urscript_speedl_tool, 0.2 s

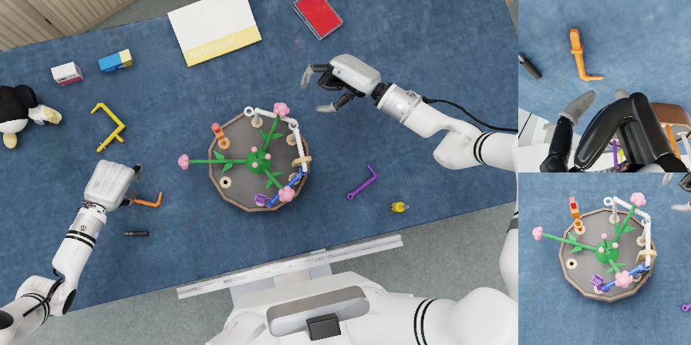R 119 820 249, -82 31 -47, -54 -18 82, 47, tips -23 95 124, -38 136 140, -30 83 79, -44 83 63, -60 81 54. L -298 933 60, 47 88 -8, 21 -3 98, 24, tips 17 98 120, 42 120 139, 32 81 77, 43 81 61, 56 86 48. Camera 1008, 0 99 10, 100 0 0

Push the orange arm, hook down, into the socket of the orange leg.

speedl(in_tool([0.000, 0.000, 0.000, 0.00, 0.00, 0.00]), a=5) # right
rq_move(120) # right
set_thumb([0.000, 0.000, 0.000]) # right
set_index([0.000, 0.000, 0.000]) # right
set_middle([0.000, 0.000, 0.000]) # right
set_ring([0.000, 0.000, 0.000]) # right
set_little([0.000, 0.000, 0.000]) # right
speedl(in_tool([0.027, -0.037, 0.032, 0.03, -0.01, 0.02]), a=5) # left
rq_move(178) # left
set_thumb([0.000, 0.000, 0.000]) # left
set_index([0.000, 0.000, 0.000]) # left
set_middle([0.000, 0.000, 0.000]) # left
set_ring([0.000, 0.000, 0.000]) # left
set_little([0.000, 0.000, 0.000]) # left
